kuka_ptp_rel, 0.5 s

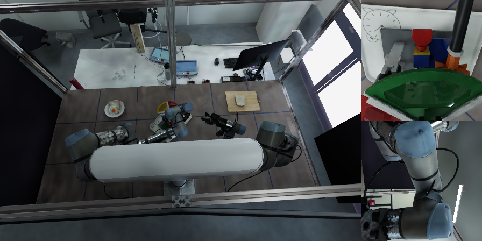R joints 34 -85 109 28 90 -68, 378 -203 471, 34 92 21, -8 -19 98, 87. L joints -31 -159 -85 -54 -83 63, 528 24 268, 33 40 -86, -78 63 0, 16. Camera -192 -6 1651, 42 -3 -91, -7 -100 0

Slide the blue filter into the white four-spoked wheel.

R: GRIP(87.6)
L: PTP_REL {A1 -0.22, A2 -1.21, A3 -0.73, A4 1.92, A5 -0.10, A6 0.20}
L: GRIP(15.7)
